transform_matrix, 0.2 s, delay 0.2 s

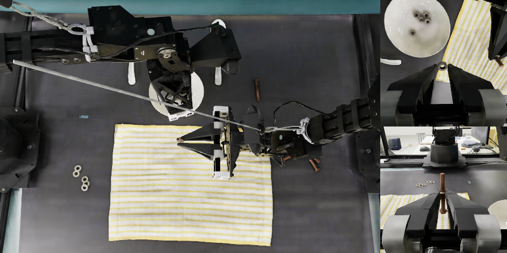R 1 26 106, -1 100 2, 100 1 -1, 4. L 88 53 159, 0 1 -100, -95 -31 0, 12. Camera -162 6 797, 27 1 -96, 2 -100 -1
right matrix: 0.008 1.000 -0.009 0.001 -0.020 0.009 1.000 0.026 1.000 -0.007 0.020 0.106; gripper: 0.004
left matrix: 0.310 -0.951 -0.003 0.088 -0.951 -0.310 0.008 0.053 -0.009 0.000 -1.000 0.159; gripper: 0.012

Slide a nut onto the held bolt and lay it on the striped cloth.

right matrix: 0.008 1.000 -0.009 0.001 -0.019 0.009 1.000 0.026 1.000 -0.008 0.019 0.106; gripper: 0.000
left matrix: 0.119 -0.993 -0.003 0.031 -0.992 -0.119 -0.040 0.042 0.039 0.008 -0.999 0.179; gripper: 0.000
